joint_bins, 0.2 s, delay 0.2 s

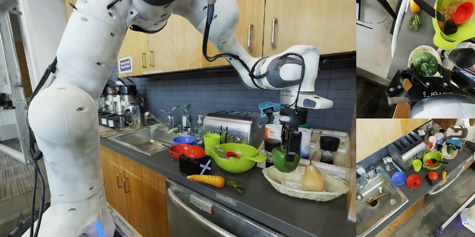R joints -19 25 -16 -105 9 126 30, 529 -338 133, -3 5 -100, 94 35 -1, 78. Camera -118 -438 382, 73 66 -19, 67 -74 -4

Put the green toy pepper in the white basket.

127 135 130 128 130 135 126 109
